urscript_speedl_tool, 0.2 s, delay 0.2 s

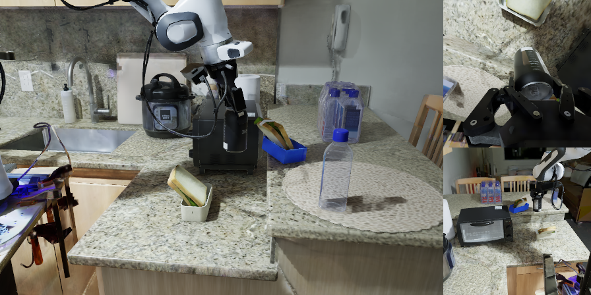R 42 250 956, 26 96 7, -31 1 95, 67. Camera 512, 0 33 94, 100 0 0

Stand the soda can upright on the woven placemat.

speedl(in_tool([-0.060, -0.081, 0.022, 0.00, 0.00, 0.10]), a=5)
rq_move(175)
